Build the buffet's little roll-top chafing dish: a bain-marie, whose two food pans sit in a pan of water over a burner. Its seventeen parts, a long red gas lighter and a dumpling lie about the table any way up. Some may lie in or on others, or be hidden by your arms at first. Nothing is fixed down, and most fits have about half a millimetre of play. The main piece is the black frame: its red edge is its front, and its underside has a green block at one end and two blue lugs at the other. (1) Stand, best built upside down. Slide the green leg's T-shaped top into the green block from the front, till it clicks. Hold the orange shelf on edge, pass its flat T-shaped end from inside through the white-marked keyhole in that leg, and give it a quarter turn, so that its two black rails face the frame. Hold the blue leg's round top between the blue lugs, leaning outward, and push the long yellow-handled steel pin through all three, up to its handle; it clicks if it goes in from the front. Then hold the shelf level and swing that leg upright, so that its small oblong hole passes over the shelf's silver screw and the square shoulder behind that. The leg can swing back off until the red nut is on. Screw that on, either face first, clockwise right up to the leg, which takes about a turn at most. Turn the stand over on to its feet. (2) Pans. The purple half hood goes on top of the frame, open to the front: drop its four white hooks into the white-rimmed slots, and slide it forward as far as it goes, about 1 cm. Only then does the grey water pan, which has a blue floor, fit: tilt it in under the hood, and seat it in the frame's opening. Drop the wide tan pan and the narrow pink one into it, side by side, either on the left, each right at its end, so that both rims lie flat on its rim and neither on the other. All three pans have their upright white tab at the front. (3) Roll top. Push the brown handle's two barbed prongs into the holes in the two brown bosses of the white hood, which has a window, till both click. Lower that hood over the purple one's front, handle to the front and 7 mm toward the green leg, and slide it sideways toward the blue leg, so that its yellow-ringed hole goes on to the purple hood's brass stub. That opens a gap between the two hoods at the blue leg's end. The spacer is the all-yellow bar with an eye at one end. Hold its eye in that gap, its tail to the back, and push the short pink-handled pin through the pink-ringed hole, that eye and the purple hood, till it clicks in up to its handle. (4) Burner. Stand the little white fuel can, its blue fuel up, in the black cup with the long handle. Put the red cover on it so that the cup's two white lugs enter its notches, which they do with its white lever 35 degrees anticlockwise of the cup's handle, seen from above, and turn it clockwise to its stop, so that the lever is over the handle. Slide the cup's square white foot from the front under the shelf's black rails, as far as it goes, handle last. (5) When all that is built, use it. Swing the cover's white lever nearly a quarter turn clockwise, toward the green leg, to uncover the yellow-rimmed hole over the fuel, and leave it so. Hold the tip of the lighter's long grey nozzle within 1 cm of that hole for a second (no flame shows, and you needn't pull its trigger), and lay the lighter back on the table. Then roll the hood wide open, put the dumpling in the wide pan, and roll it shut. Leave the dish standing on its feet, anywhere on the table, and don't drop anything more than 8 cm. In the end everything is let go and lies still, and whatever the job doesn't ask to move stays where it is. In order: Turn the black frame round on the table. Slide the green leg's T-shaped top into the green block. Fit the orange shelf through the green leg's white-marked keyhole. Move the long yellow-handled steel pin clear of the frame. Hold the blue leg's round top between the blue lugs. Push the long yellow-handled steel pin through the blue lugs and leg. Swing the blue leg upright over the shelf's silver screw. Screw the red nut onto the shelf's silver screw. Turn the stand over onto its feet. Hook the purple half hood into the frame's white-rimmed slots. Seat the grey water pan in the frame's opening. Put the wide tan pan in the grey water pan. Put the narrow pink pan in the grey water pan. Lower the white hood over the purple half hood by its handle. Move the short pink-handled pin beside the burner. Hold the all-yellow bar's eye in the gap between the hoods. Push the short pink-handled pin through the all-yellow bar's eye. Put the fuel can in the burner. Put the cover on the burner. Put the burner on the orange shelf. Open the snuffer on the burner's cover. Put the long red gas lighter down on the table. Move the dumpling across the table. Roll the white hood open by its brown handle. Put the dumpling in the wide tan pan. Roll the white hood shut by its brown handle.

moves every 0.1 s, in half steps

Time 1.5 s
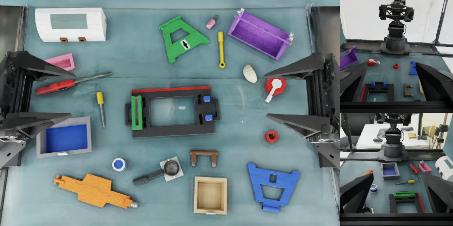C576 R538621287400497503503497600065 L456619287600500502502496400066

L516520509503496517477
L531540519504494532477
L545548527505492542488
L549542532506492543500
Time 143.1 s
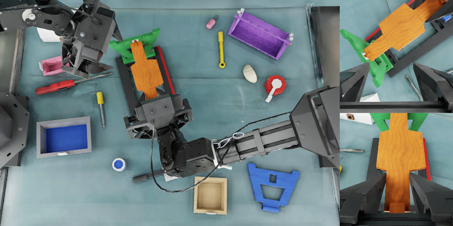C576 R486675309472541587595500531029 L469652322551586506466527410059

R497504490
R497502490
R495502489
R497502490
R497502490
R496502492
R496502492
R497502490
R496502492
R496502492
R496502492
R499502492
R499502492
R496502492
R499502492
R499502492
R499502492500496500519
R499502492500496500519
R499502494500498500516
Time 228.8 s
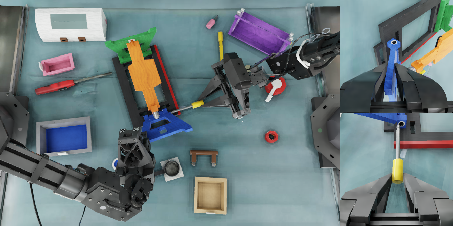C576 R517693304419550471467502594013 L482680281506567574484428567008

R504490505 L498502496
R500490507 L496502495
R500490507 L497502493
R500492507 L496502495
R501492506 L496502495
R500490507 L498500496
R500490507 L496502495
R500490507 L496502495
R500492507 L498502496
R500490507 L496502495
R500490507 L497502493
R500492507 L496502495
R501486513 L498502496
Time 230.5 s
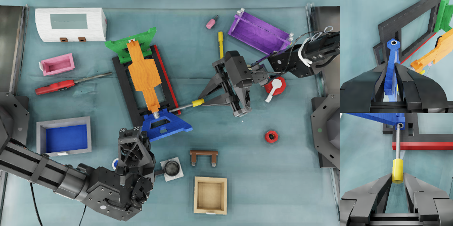C576 R518691304418550471467501594013 L482680281506567574484428567008

L497502493
L497502493
L498502496
L497502493
L497502493
L497502493
L497502493
L497502493
L498502496
L498502496
L498502496
L498502496
R503502507 L498502496
R505504511501498498490 L498502496
R501502508 L498502496
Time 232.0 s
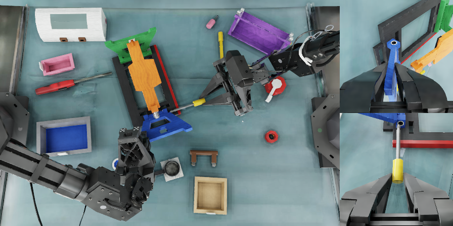C576 R518692305419550470465501594013 L482680281506567574484428567008

R498500506 L498502496
R496498502
R496498502
R496498502
R496498502
R496498502
R496498502
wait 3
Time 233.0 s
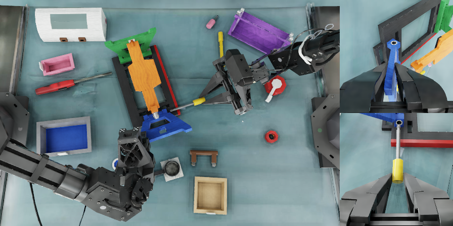C576 R518692306419550470465500594013 L481680281506567574484428567007

hold
R497500498500502497490
R495498497
R491498496
R487498491
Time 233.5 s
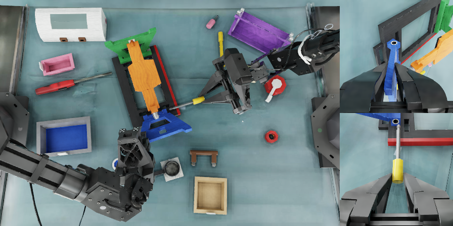C576 R518692306419551471467502594013 L481680281506567574484428567007

R484496489
R483498486
R488498486
R492500490
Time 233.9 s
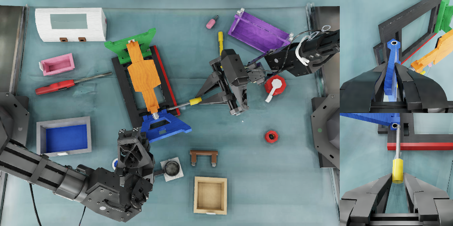C576 R516692306419551471467501594013 L481680280505567574484428567007

R494500491
R494498491
R494498491
R494498491
R494498491
R494498491
R494498491
R495500489
R496500492
R494498491
R496498492
R496498492
R496498492
R496498492
R496498495
R498498499500500500490
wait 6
R503500500
R506500502
R510500502
R515500503
R514498505
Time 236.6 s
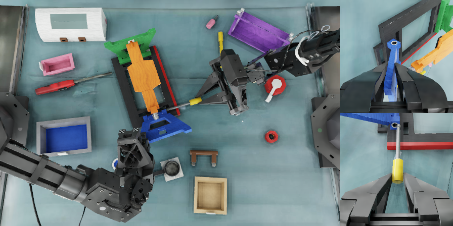C576 R516692306419551471467502594013 L481680280506568574484428567007

R513500502
R512498504
R512500504
R512500504
R512500504
R512500504
R512500504
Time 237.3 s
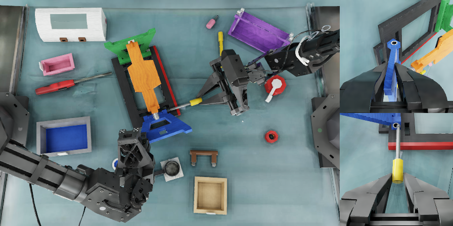C576 R516692305419551470466502594013 L482680280506567574484428567008

R509500504
R507500505
R504500505
R505500503
R502500504
R502500504
R503500502
R503500502
R503500502
R503502502
R503502502
R502500504
hold
R502500504 L502486487498502496493
R502502504 L506474475496502492493
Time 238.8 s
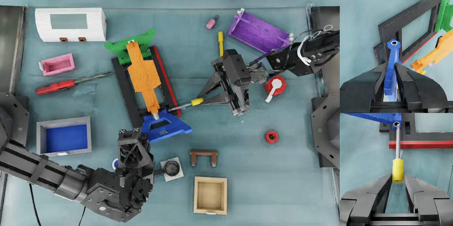C576 R517692305419551471467501594013 L481680280506568573484428568008

L509454455496502492493
L515436437494502491493
L524418424496502495493
L535406419
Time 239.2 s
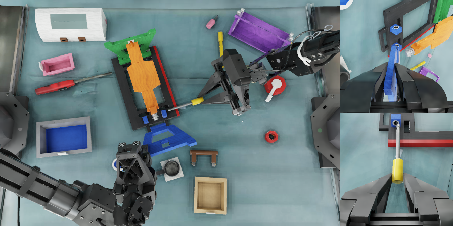C576 R517692306419551471467502594013 L484670269509569572483430569008

L550424460501500498493
L563452500
L558474526
L549492552502496501493
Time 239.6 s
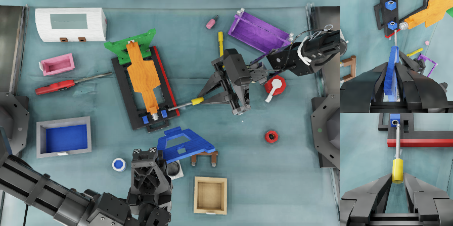C576 R517692306419551471467502594013 L493661268509568572485429569008

L541506567
L536514571
L527508553
L517510546503500500493
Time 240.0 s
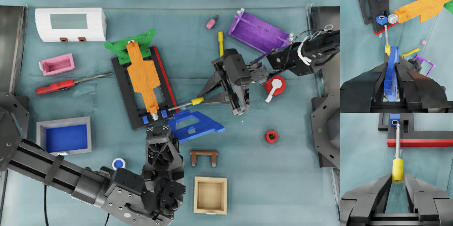C576 R517692306419551471467501594013 L498663278508569572484429569008

L511512540
L509514540
L507514539503498502493
L505510535
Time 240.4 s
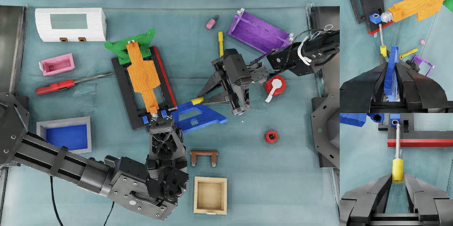C576 R517692306419551471467501594013 L500664283508568573484429568008

L502510528
L503508524
L503508524
L503508524
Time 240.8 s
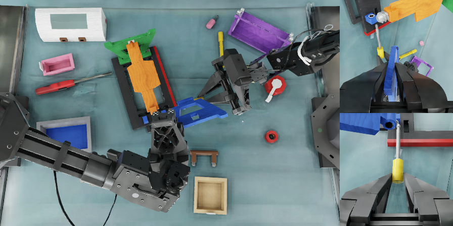C576 R517692306419551471467501594013 L500665286507568573484429568008

L503508524
L502506518
L501504513
L500504507
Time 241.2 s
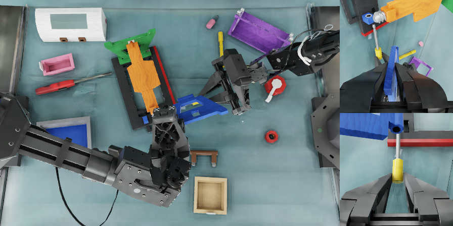C576 R517692306419551471467502594013 L501665288507568573484429568008

L499504509
L498502506
L498504506
L499504504
L501502506
L501502506
L501500506
L501500506
L501500506
hold
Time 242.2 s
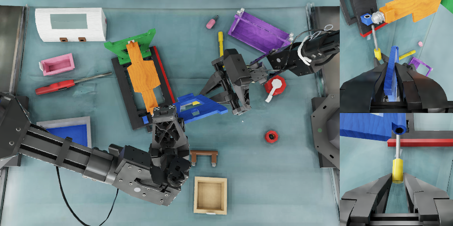C576 R517692306419551471467502594013 L501666288507567573484428568008

hold
hold
hold
L483462483
L466424464498502499493
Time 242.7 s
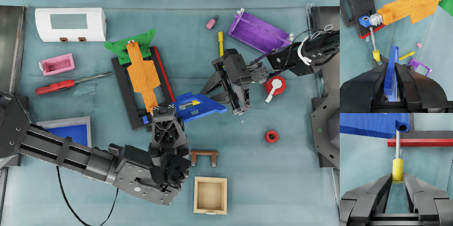C576 R517692306419551471467502594013 L500665289506567574484427567008

L453416445496502495493
L445428432496504492493
L442448433496504495493
L461468455
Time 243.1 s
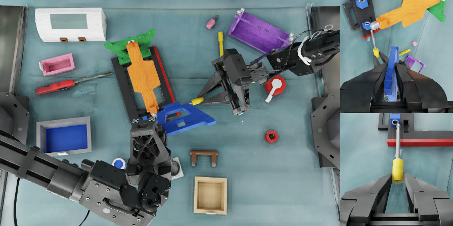C576 R517692306419551471467502594013 L491654278508568573485428568008

L462498464496500495493
L457528467496500495493
L453540462496502495493
L464548475496502495493
